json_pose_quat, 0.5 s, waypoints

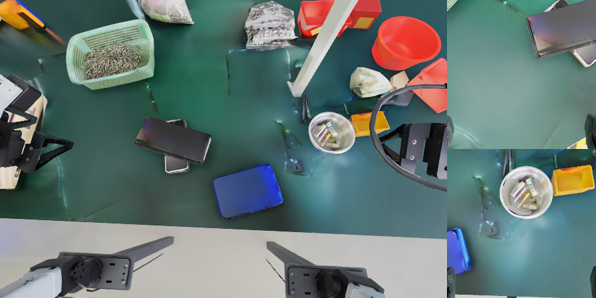R 278 -346 309, 47 3 -88, 4 -100 -1, 98. L 294 310 266, 42 -20 -88, -50 -87 -4, 98. Camera 152 -50 619, 32 4 -95, 4 -100 -2
{"right": {"position": [0.278, -0.346, 0.309], "rotation": [0.009, -0.970, -0.019, -0.242], "gripper": 0.098}, "left": {"position": [0.294, 0.310, 0.266], "rotation": [0.042, 0.937, -0.254, 0.237], "gripper": 0.098}}

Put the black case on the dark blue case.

{"left": {"position": [0.340, 0.195, 0.179], "rotation": [0.121, 0.791, -0.549, 0.239]}}
